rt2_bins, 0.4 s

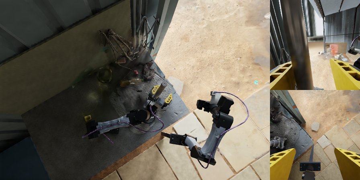R 268 -350 312, 47 -1 -88, 2 -100 2, 93. L 266 -41 467, 85 -46 25, -46 -89 -6, 70. Camera 60 90 1340, 21 3 -98, 16 -99 0

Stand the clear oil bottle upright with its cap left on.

0 128 128 128 128 128 128 0 128 128 128 127 129 128 36
